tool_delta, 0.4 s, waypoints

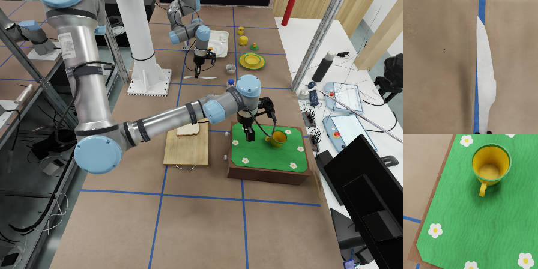R 197 744 532, 17 98 11, 19 8 -98, 87. L -31 921 1116, -14 99 1, -2 0 -100, 11. Camera 1003, 0 82 57, 100 0 0

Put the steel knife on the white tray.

L527329495500500503489
